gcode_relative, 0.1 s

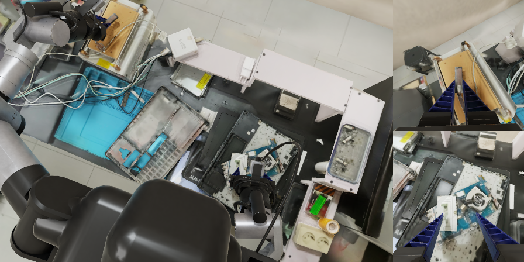R 244 -200 67, 56 12 -82, 22 -97 1, 81. L 545 441 158, 62 -18 -76, -43 -89 -14, 19. Camera 180 -25 1123, 12 5 -99, 35 -94 0

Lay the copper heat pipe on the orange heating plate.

T1 G91 G1 X-0.5 Y4.8 Z-0.7 A0.0 B0.0 C0.0 S81.3
T2 G91 G1 X2.5 Y4.4 Z-3.4 A0.0 B0.0 C0.0 S0.0
